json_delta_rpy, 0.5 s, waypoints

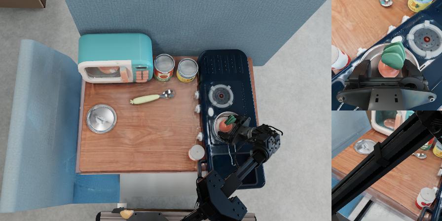R 328 -237 79, 35 52 -78, 82 -57 -1, 51. Camera 147 3 911, 26 -6 -96, 2 -100 6

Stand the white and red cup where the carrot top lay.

{"arm": {"position": {"x": -26.4, "y": -14.8, "z": 81.3}, "rotation": {"roll": -7.8, "pitch": 1.8, "yaw": 5.7}, "grip": 1.00}}
